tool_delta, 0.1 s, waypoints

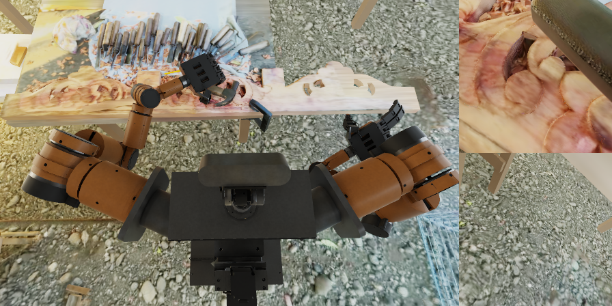R 575 1003 494, 0 61 79, -100 0 1, 150, tips -94 -46 167, -184 -207 116, -160 -231 111, -37 -91 43, -19 -109 35. L -91 988 641, -13 99 11, 35 -6 94, 33, tips -94 75 148, -104 124 147, -68 126 146, -37 90 43, -18 109 36. Camera 1037, -1 95 32, 100 1 0

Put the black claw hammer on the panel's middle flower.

Rt500500500i500500500m500500500r500500499l500500500 L496497522501500501498t500500500i501499499m500500500r500500499l500500500
